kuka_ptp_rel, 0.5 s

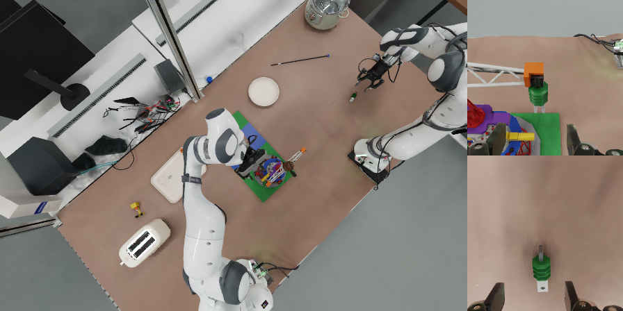R joints -8 18 -40 -133 29 115 8, 299 -771 69, -13 50 -86, -97 -25 0, 59. L joints -6 39 -49 -68 -5 67 126, 368 110 351, -70 1 -71, 0 100 1, 58. Camera 409 205 1181, 10 -9 -99, -68 -74 0

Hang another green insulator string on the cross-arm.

R: PTP_REL {A1 0.00, A2 1.70, A3 1.63, A4 -1.87, A5 2.71, A6 2.91, A7 -1.61}
L: PTP_REL {A1 0.03, A2 -0.15, A3 0.00, A4 -0.12, A5 0.00, A6 0.00, A7 0.00}
L: GRIP(58.3)
